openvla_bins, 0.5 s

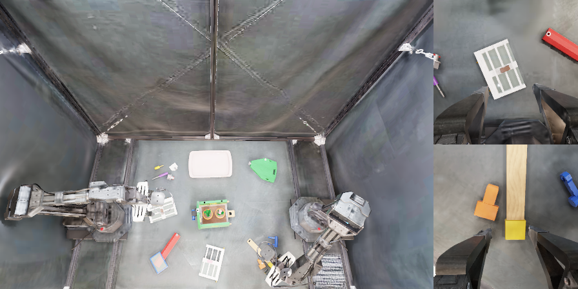R 241 531 1110, -19 28 94, 72 -61 33, 44. L -265 261 1064, 32 41 85, 0 90 -44, 55. Camera 1243, 3 -44 -90

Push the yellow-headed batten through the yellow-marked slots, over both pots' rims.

128 128 128 128 128 128 180 128 128 128 128 128 128 228
